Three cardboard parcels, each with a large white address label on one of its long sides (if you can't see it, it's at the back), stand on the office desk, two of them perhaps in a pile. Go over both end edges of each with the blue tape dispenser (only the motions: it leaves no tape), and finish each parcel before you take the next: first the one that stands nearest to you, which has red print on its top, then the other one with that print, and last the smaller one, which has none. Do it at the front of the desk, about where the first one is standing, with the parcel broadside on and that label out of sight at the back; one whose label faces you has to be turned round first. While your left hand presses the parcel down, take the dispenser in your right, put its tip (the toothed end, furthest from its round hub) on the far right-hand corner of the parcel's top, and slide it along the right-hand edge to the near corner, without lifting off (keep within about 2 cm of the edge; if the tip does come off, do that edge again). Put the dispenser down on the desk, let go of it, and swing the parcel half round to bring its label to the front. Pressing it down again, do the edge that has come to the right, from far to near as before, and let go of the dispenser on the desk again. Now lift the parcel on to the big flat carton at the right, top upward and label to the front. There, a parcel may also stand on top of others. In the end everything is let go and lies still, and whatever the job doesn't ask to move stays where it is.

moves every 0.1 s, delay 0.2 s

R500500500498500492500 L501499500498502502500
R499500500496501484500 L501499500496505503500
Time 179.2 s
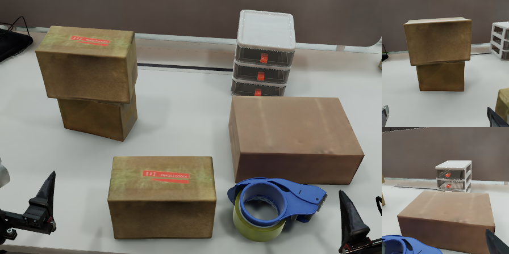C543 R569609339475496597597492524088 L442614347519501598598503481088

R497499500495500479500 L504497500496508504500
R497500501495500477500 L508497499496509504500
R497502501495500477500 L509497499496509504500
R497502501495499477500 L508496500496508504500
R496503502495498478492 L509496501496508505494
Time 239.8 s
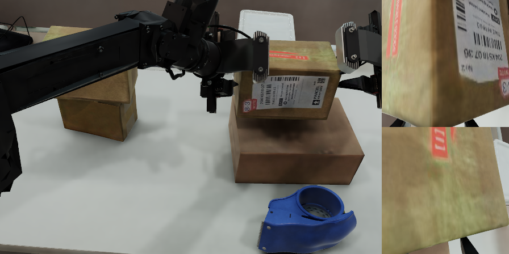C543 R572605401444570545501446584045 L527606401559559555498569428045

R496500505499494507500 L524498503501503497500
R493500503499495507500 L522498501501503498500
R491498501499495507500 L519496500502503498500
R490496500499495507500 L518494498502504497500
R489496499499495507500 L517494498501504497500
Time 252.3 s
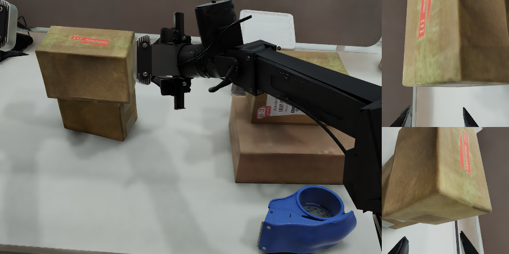C543 R482606408425542552499421562045 L425603417565555552495572431045

R514499517503508498500 L488506496496496502500
R511500513502506499500 L490506497496497502500
R507500508502504499500 L494504498497498502500
R504500505501503500500 L497503499
R502501502 L498504500
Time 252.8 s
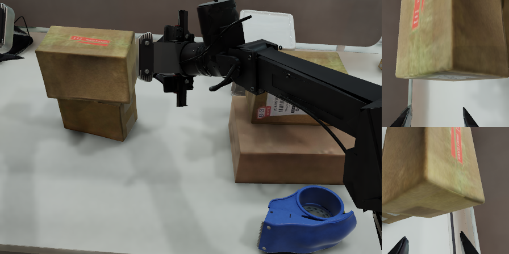C543 R485606412429541557502420560045 L423604416563557552496570429045

L499503500
L499502500
hold
hold
hold
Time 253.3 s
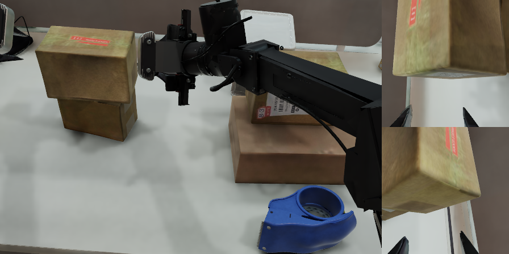C543 R485606412430541558503420560045 L422605416563558552496569428045

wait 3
R489505508 L509509508
R479509516 L518518516
R479513513 L518519516
R485511505 L515510509
R488503501 L510501503
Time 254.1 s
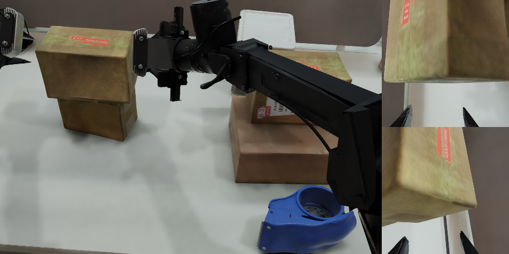C543 R480609417430540559503419559045 L427610419563559551495569428045

R483498495500497500500 L517496499501501498500
R477499489500494501500 L526491497502504496500
R486494487499497499500 L522483495502504496500
R491486483499499498500 L521474491502504496500
R499483472499499498500 L527472479501504496500
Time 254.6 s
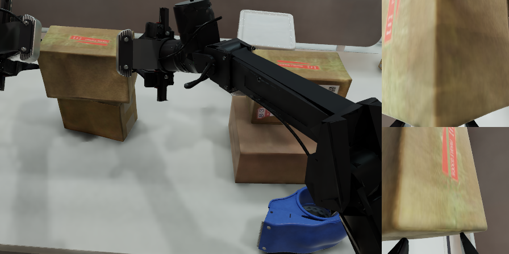C543 R476608418431541560503419559045 L431611419562559551495568427045

R504480461500499499500 L532473470502504495500
R504480461501498500500 L533478470502504495500
R504486461501498500500 L532484471502504495500
R506492460500498500500 L533489468502504496500
R506494461500497500500 L533491469502504496500
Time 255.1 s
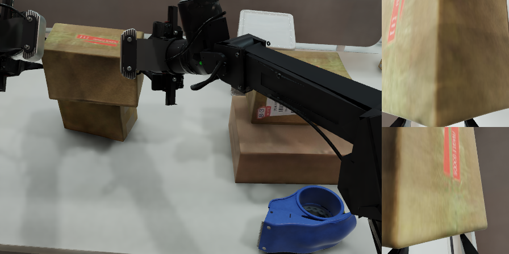C543 R484603405438546564502420560045 L439605406562560551495567426045

R506495461501497501500 L532492470503504495500
R506497460501497501500 L532495469503504495500
R505498462501497501500 L531496470503504496500
R506500463501497501500 L531497470503504496500
R507502463501497501500 L531499469503504495500
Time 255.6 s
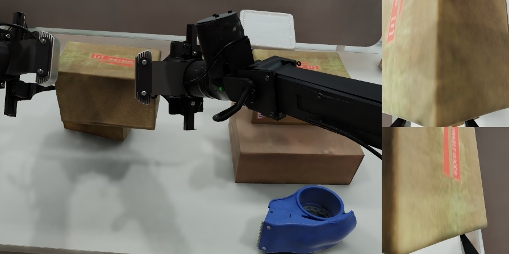C543 R493604389444548567503420560045 L448606391562560551495568427045

R505503464501496501500 L530499470502503495500
R505504465501496501500 L529500471502503496500
R506505464500497501500 L530503470502504496500
R505506465500497501500 L529504471502504495500
R505508466500497502500 L528505472503504495500
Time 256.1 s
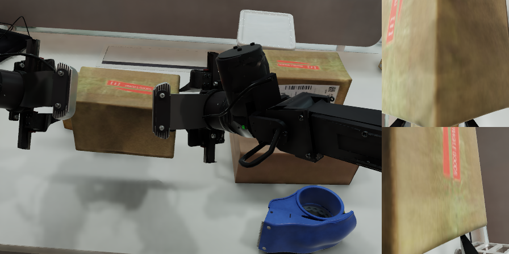C543 R501608376448550569502419559045 L456610377561560551495568427045

R506510466500497502500 L528506472503504496500
R505510468500497501500 L527506473503504496500
R504513469500497501500 L526509475503503495500
R503515471500498501500 L525512476503503495500
R502515473 L524511478502504496500
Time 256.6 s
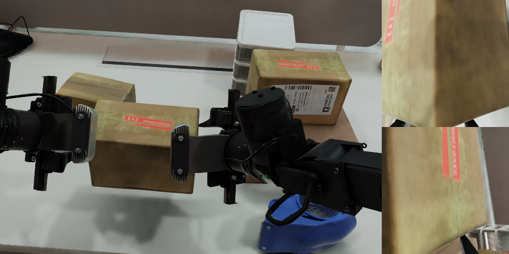C543 R510616361453551572502419559045 L465619362561560552495568427045

R497507482501497503500 L519503487503504496500
R493506487501497503500 L515503492503504495500
R492508489500497502500 L514505493503504495500
R492510489500496502500 L514506493502504495500
R492507491500496502500 L513503494502504496500
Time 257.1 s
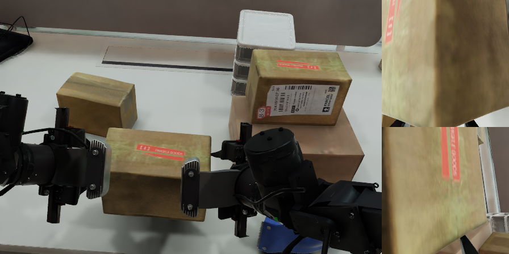C543 R513623355456552573503419559045 L468626357561560552495568427045

R491505492500496502500 L512501495503504496500
R490504492500496502500 L512500496502504496500
R490504493500496503500 L512499496502504496500
R490504493500496503500 L512500495502504495500
R490505492499496502500 L512500495502504495500
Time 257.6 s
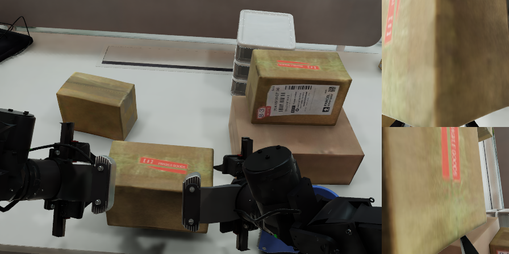C543 R514627353458552575503419558045 L469630355561560552495569428045

R490503493499496502500 L512498496502504495500
R490500494500496503500 L511495497502504496500
R489498495500495503500 L510493498502504496500
R488498495499495503500 L510493498502504496500
R488497495499495503500 L510493498502504496500
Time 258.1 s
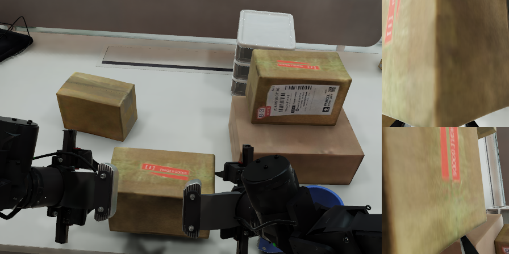C543 R515629353460552575503419558045 L470632355561560552495569428045

R488497495499495503500 L510493498502504496500
R488497495499495503500 L509493498502504496500
R489497495499495503500 L509493498502504496500
R489497495499495503500 L509493498502504496500
R489504497500494503500 L510500500501504496500
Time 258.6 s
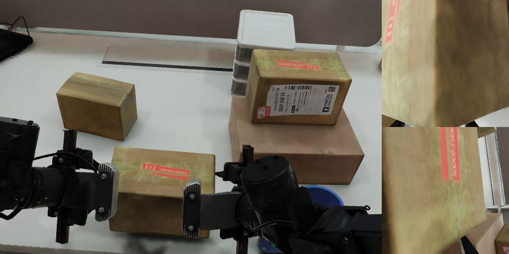C543 R515629353460552575503419558045 L470632355561559553495569428045

R489510500500494503500 L510507502501504496500
R489511498499494503500 L510507501501505496500
R489507496499494503500 L510503499502505496500
R489502495499494503500 L509498498502505496500
R489500495499494503500 L509495497502505496500
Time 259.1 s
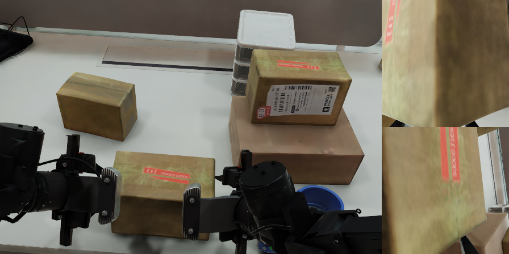C543 R515633354461552576504419558045 L470637356561559553496569428045

R499503496499496501500 L502497498501503497500
R508507497498498499500 L494499500500500499500
R514507497 L489499500
R520506499 L483501500
R523493490500502497500 L478490491
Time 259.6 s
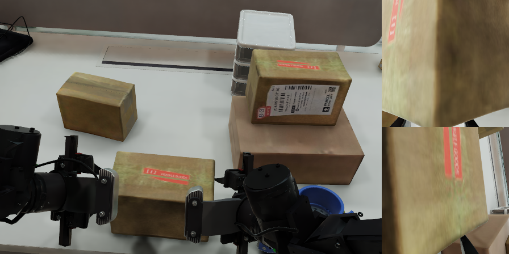C543 R516634352456552573503420559045 L469635356563557553497570429045

R524480479501503496500 L474479482
R521484484495509497500 L482481484495498502500
R521499494487516497500 L490491489490497502500
R524505500484520498500 L494496493487496502500
R526503501484520500500 L496494495487495501500
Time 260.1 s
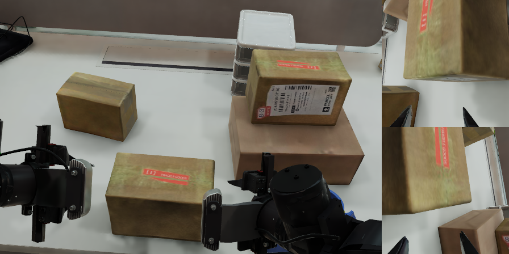C543 R521627346458555572507423563045 L463627352563558552497568427045

R530503503485520500500 L500495497487494501504
R533504504485520500500 L501496498487493502500
R535505504485519499500 L502496500487493502505
R536505504485518499500 L504496501488493503500
R538506504485518500494 L506496501488493503500
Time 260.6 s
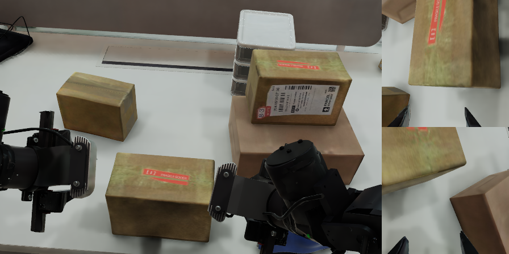C543 R530626347473570566529441575045 L466620351563565544501555417050

R539508504484518500494 L506496502488493503500
R539509504484518499495 L507498503487493502505
R539509504484517499500 L508499503487493503505
R539509504484517500500 L509500504488493503500
R539509503484517500500 L509500504489493503500
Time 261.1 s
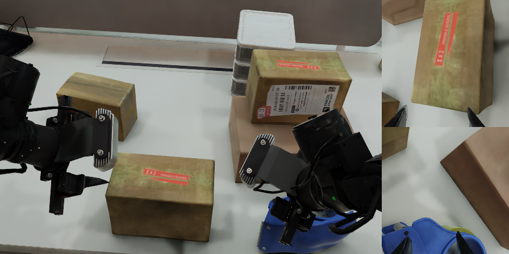C543 R546627350484584552554463575039 L474616352561572534506539408056

R537510502483516500500 L509501504489493503500
R536511502483516500500 L508501505489493503500
R534511501483516500500 L507503505488493503500
R532510500484516500500 L506505504489493503500
R523508497488511499500 L501506502493495504500
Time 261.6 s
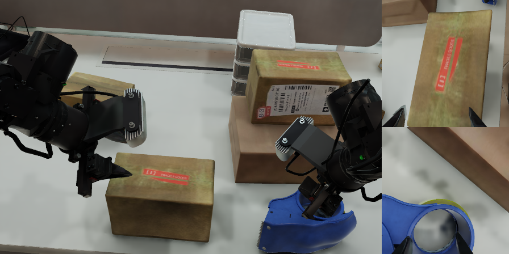C543 R560630354489593535574484566039 L482614354560576525511523403056

R520508495488510499500 L500506502493495504500
R520508496487511499500 L500506504492495504500
R520508496488511498500 L499507503493495503500
R517508495489510499500 L498508501493496503500
R516507495489510499500 L499507501493496503500
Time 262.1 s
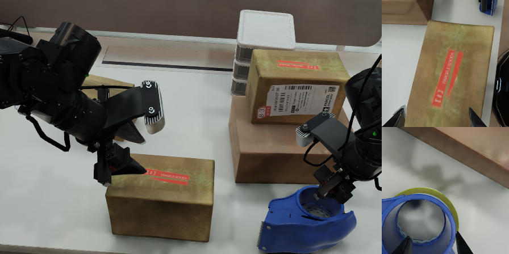C543 R566633355490597524583495556039 L485615354558579520515513402056

R515507494488509499500 L499507501494496503500
R513506493490508498500 L498506500495497502500
R511506492489509499500 L497508500494497502500
R511507492488510499500 L496510500493497502500
R511507492487511499500 L495511500493496503500
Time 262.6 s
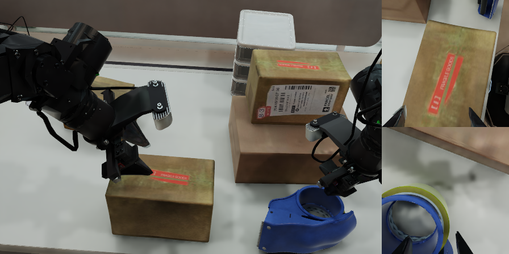C543 R569635356489599512590505544039 L488617355558580514518504402056

R510505491490507498500 L495507500495497503500
R508503491494503498500 L494504500497498503500
R508502492496501498500 L493503500499498502500
R508502492496501497500 L493503500499498503500
R508502492496501497500 L494503500499498503500
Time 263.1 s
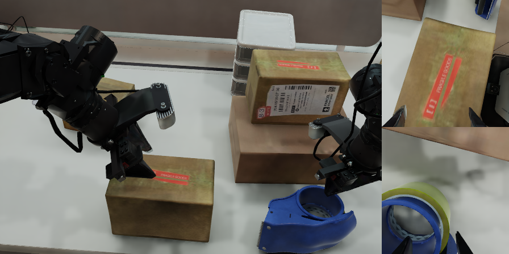C543 R569636356487599506592510537039 L488619355558581511519500402056

R508502492496501497500 L493503501499498503500
R507501495498501497500 L494503501
R504501497 L496502501
R502501498 L498501501
R501500498
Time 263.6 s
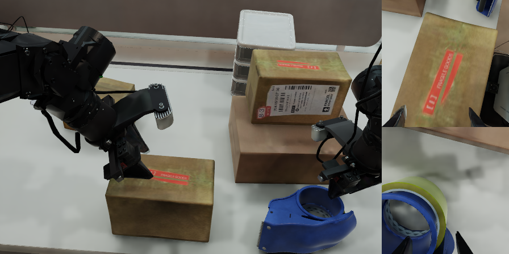C543 R571636354489599504593508536038 L487619355556582511521499402056

hold
hold
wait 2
R499511501500498500500 L500509500500501500500
R497522502500495500500 L500517501
R496527503500496500500 L500519501
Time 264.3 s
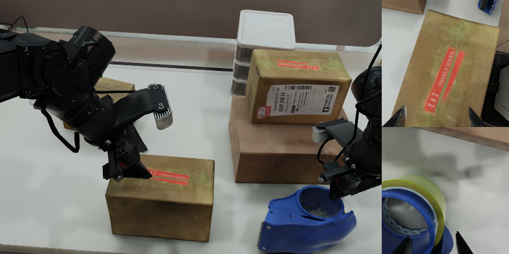C543 R571639353490599503593508536038 L486621355555583511521499402056

R496528504 L501516501
R496523505 L498515498499501501500
R497519505 L495517495497501503500
R498511504501499500462 L492520492495500505500
R499505502501499500462 L489524490493499507500
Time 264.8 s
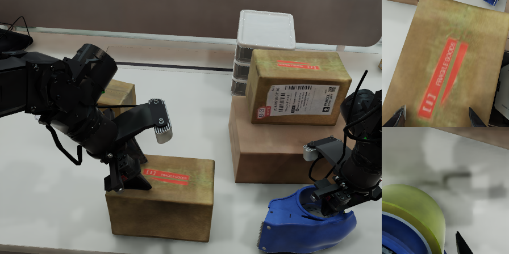C543 R570649354490599503592508539038 L486627354555583510521498402056

R500502501500499500478 L489523490493499508500
R499502501500500501480 L489522490493499508500
R499496500500500501480 L489522490494499508500
R498490500500499501480 L489522490494499508500
R496477505506497498490 L489522490494499508500
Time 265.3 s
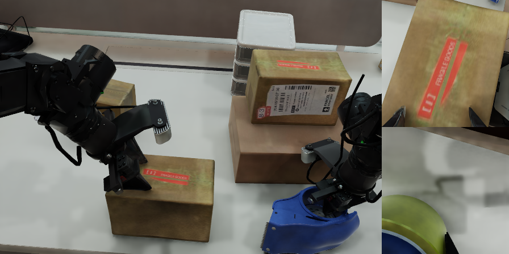C543 R570650354490599503592508539021 L486627355556582510520498402056

R494465510513494496490 L489522490493499508500
R495471510512495497490 L489522491493499508500
R494472510512495496490 L489522491494499508500
R492469512514494495490 L489522490494499508500
R491472512513495497490 L489523490494499508500
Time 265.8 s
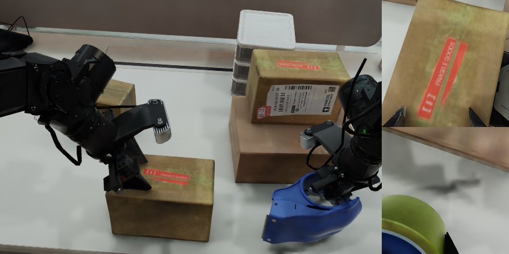C543 R569639357496599515590497544021 L486627355556582509520498402056

R490471514513495496490 L489522490494499508500
R489468516515494495490 L489522490494499508500
R489472514513495496490 L489522490494498508500
R489472515514495496490 L489522490494498508500
R486469516516494495490 L489522491493498508500
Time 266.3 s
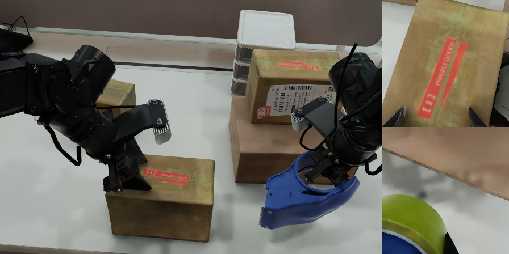C543 R564626362501594534584481550021 L486627355556582510520498402056

R487471515514495497490 L489523491493498508500
R486470517515495496490 L489522490493499508500
R484468517517495495490 L489522490493498508500
R486472515515496497490 L489522490494498508500
R485470516516495497490 L489522490494499508500
